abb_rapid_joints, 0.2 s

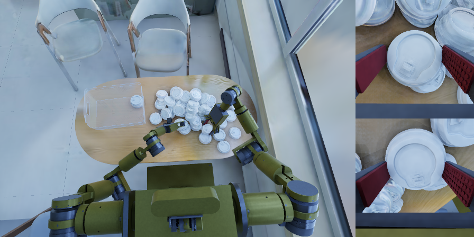R joints -56 98 -117 77 36 -114 -68, 423 -187 26, -29 32 -90, -92 -35 17, 70. L joints -99 -102 151 -100 8 80 -65, 469 -3 35, 42 -42 -80, -4 -89 45, 71. Camera 80 12 1234, 33 -1 -94, -5 -100 -1
T_ROB_R: MoveAbsJ [-56.4,98.0,-117.2,77.1,36.4,-113.5,-68.3], vmax, fine, tool0;
T_ROB_R: g_MoveTo 69.9;
T_ROB_L: MoveAbsJ [-99.3,-102.4,151.0,-100.0,8.2,80.1,-64.6], vmax, fine, tool0;
T_ROB_L: g_MoveTo 71.1;

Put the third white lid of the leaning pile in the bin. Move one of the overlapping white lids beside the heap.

T_ROB_R: MoveAbsJ [-56.4,98.0,-117.4,77.1,36.5,-113.5,-68.0], vmax, fine, tool0;
T_ROB_R: g_MoveTo 59.2;
T_ROB_L: g_MoveTo 60.3;
